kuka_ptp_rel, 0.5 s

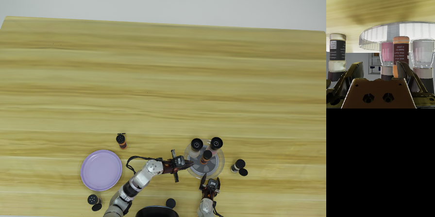R joints 20 -26 18 -3 32 -3 -26, 252 -232 70, 87 -26 -42, 28 96 0, 48. L joints -32 7 -31 -18 -11 55 -37, 265 -120 238, 24 -91 -34, 97 26 -1, 0. Camera 21 -2 1218, 44 0 -90, 5 -100 2

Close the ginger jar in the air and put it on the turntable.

R: PTP_REL {A1 -8.90, A2 9.05, A3 -5.57, A4 8.74, A5 -0.66, A6 -0.66, A7 -12.96}
R: GRIP(48.5)
